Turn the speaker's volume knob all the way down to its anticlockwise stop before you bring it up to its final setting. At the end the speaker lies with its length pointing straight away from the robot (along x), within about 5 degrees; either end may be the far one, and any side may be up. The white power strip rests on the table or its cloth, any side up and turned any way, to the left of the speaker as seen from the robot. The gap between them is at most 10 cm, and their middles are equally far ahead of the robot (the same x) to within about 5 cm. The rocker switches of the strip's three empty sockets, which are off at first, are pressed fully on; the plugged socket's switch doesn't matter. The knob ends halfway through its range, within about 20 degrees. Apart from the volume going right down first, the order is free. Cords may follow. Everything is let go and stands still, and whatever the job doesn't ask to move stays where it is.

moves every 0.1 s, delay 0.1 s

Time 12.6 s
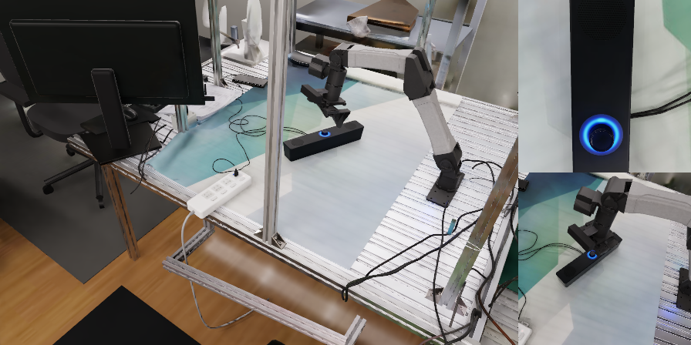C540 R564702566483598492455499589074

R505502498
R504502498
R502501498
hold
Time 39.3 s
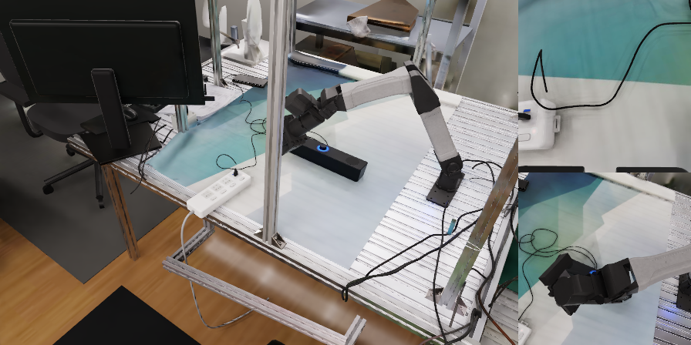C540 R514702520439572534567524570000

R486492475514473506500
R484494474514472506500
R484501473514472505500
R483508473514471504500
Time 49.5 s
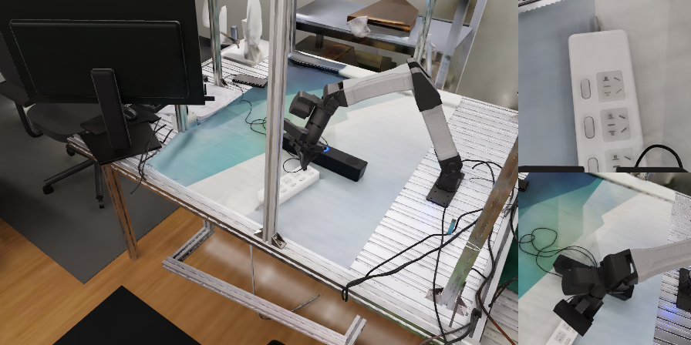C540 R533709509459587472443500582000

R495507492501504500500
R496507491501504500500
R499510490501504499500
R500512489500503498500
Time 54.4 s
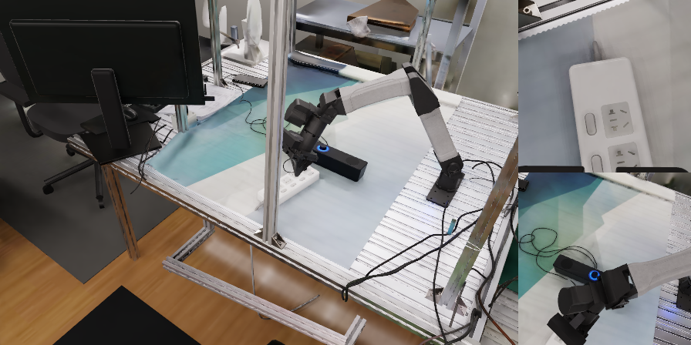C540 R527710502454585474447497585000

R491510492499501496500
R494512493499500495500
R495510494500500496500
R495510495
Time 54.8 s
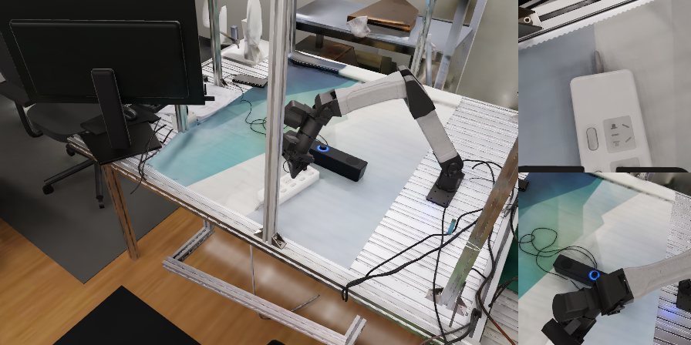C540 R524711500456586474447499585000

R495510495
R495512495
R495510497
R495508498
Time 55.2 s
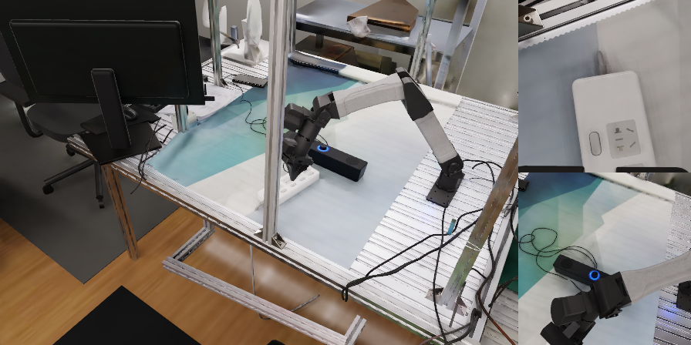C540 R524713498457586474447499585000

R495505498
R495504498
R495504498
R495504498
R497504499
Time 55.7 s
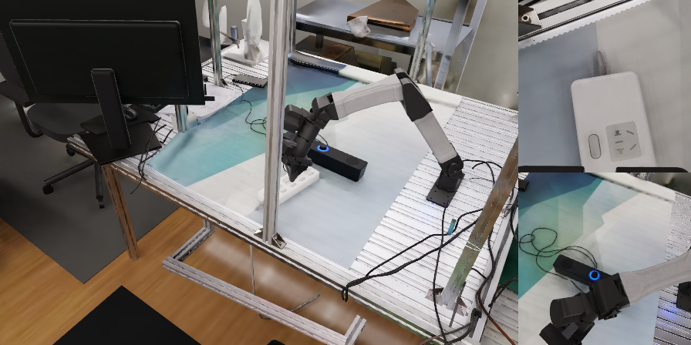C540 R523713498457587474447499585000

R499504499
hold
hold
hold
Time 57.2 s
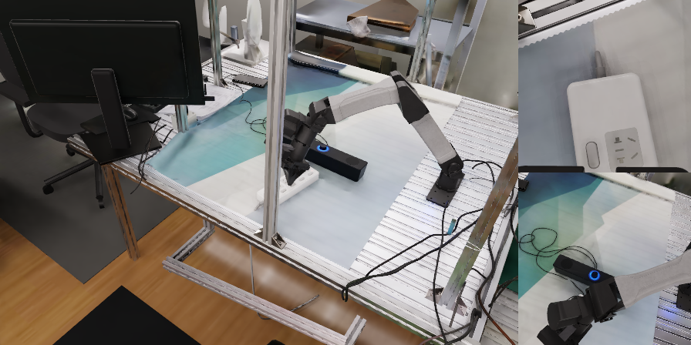C540 R522716498457587474448500585000

R503487501500500501500
R501476501500500504500
R495477495500500504500
R489478490500500504500
R490480490500500504500
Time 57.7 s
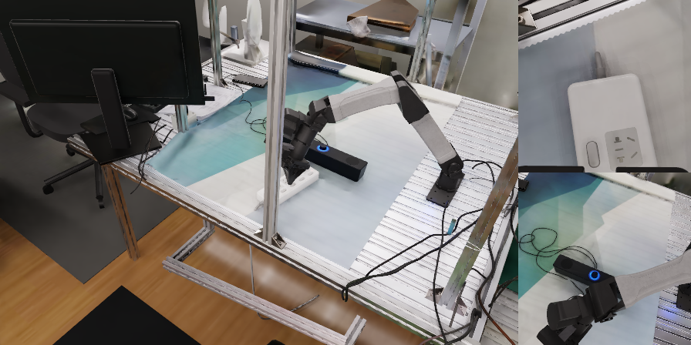C540 R521714497456586475448499585000

R492493490499500500500
R497507492499501496500
R496510493500501495500
R498510493500500495500
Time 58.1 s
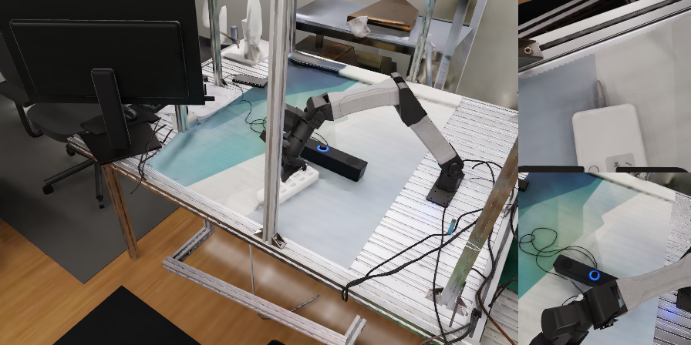C540 R516710494454585474448498585000

R497506494500500497500
R498503496
R499504498
R500507498
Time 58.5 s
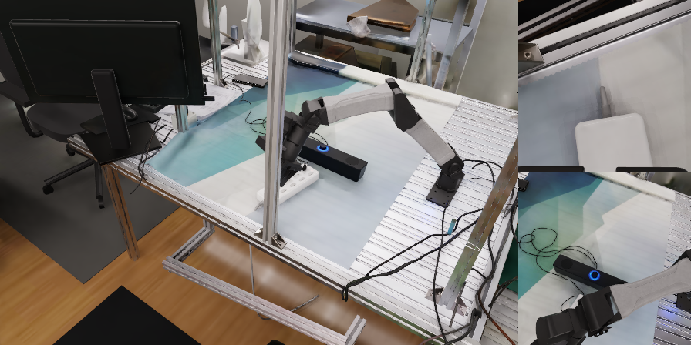C540 R515712492456586474447499585000

R501509498
R502508499
R502504500
R502501500
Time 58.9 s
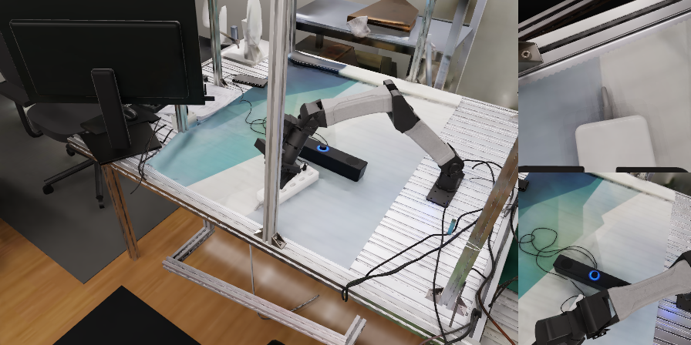C540 R514714491457586474448500585000

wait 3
R502504500500500498500
R502507500
R502509500
R503511500500500497500
R503513500500500496500
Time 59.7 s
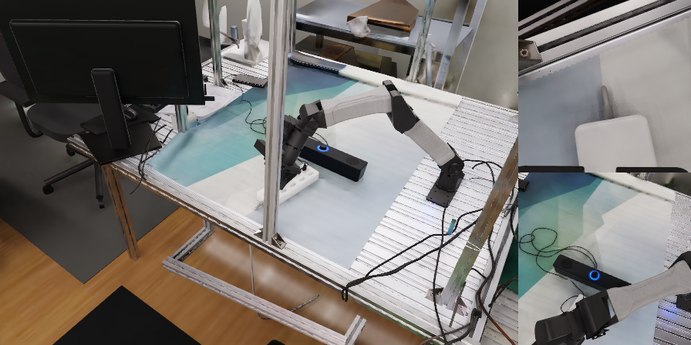C540 R514715491457587474448500585000

R503514500500500496500
R504513500500500497500
R506513501500500496500
R508516501500500496500
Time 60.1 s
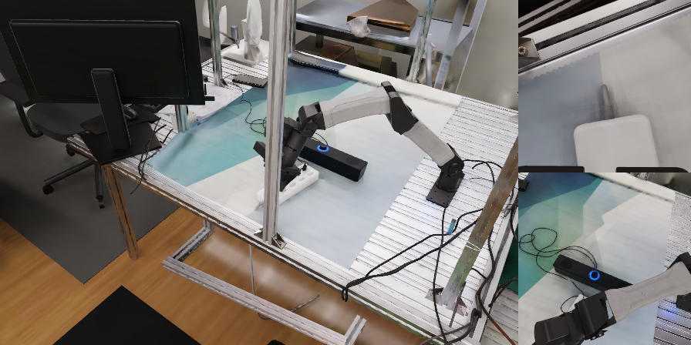C540 R514716491458587474448500585000

R508516501500500496500
R510519501500500495500
R512521501501500494500
R500500500500500500500
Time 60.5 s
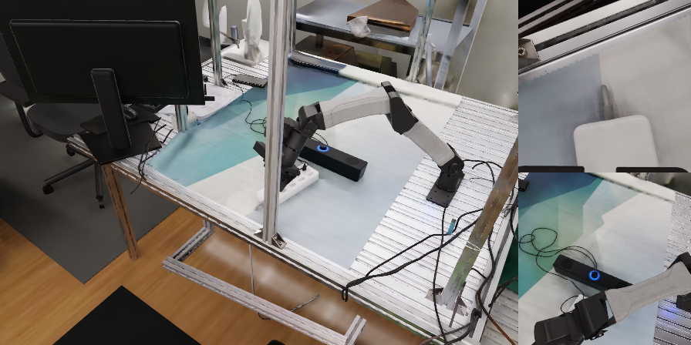C540 R514716491458587474448500585000

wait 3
R499493500500500502500
R499485500500500503500
R498475500500500505500
R497465500500500507500
R512453512498502509540
R527441524497504510540
R537441531496504510540
R535449537496505510540
R535465536496505507526
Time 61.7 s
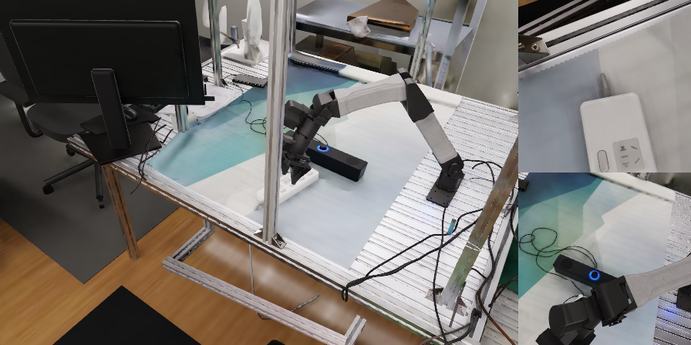C540 R521705496451583475451497587054

R529482523497502503514
R530487520496501502500
R532485521496500504500
R536480526496501505500
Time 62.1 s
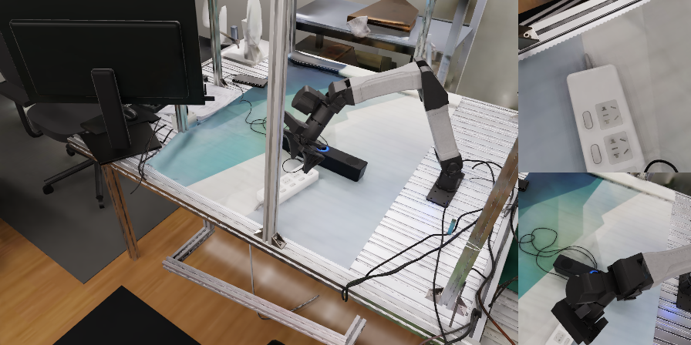C540 R530702504448582476456499590075

R528477523497500507500
R524478518498499507500
R523484514498499506500
R523488513498499504500
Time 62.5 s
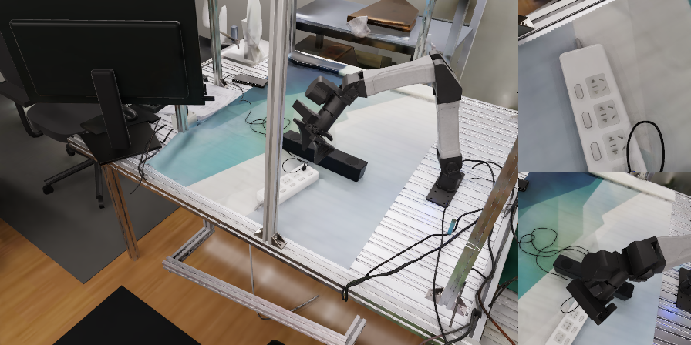C540 R538698511444579476459500591075

R520488513498499504500
R517487511498499504500
R516488509498498504500
R514488507498498504500
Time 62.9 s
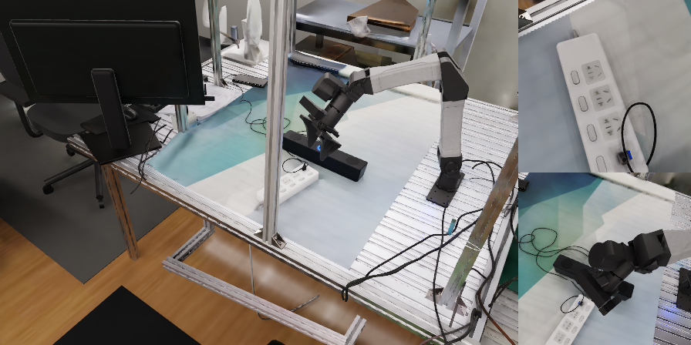C540 R543698515443579475461501592075

R514489506499498504500
R514489506499499504500
R514489507499499504500
R512489506499499504500
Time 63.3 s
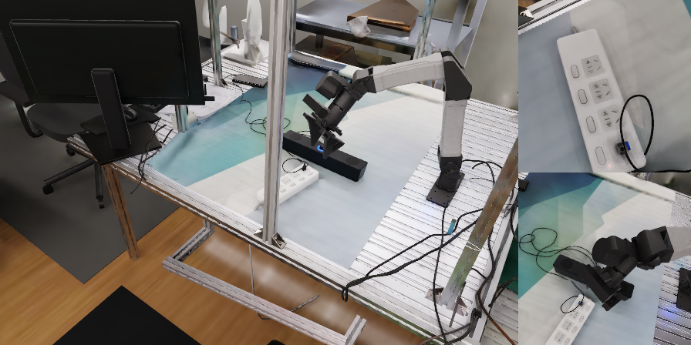C540 R545697517443578475461501592075

R509490504499498504500
R508490502499498504500
R507490502499498504500
R507490502500499504500
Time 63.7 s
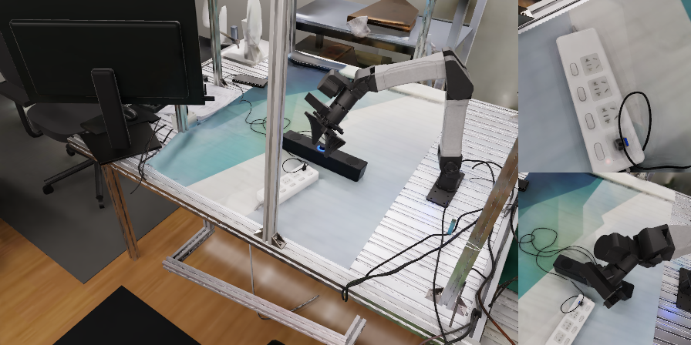C540 R546697517443578474461502592075

R507490502500499503500
R505491502500499503500
R503495501
R503500500
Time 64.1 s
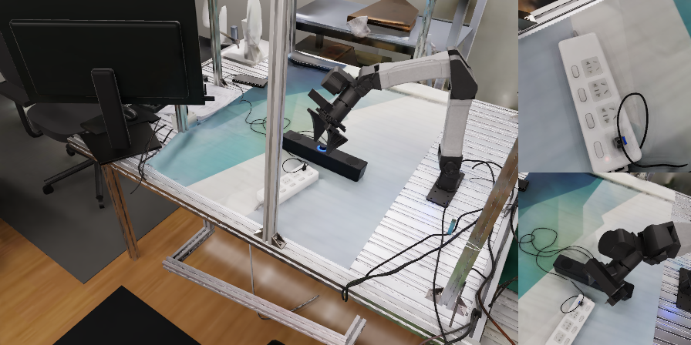C540 R547694518440576474461500592075

R502502499
hold
hold
hold
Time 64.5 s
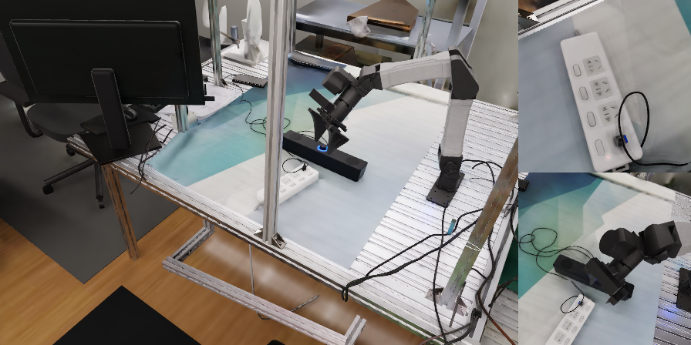C540 R548694518440576473460501592075

hold
hold
hold
hold
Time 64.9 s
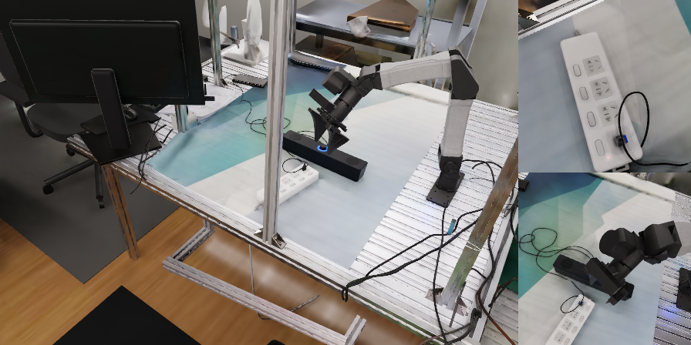C540 R548694518440576473460501592075

hold
hold
hold
hold
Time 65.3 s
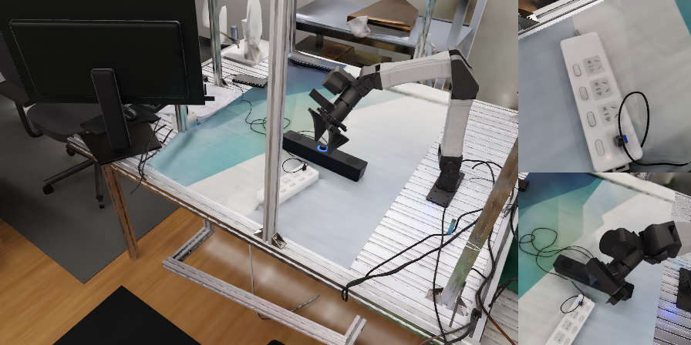C540 R548694518440576473460501592075

hold
hold
hold
hold
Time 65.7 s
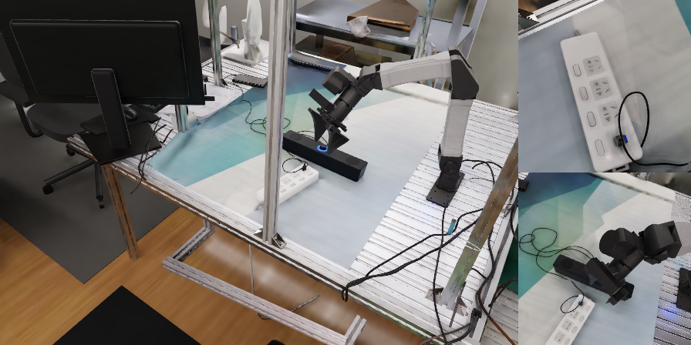C540 R548694518440576473460501592075

done
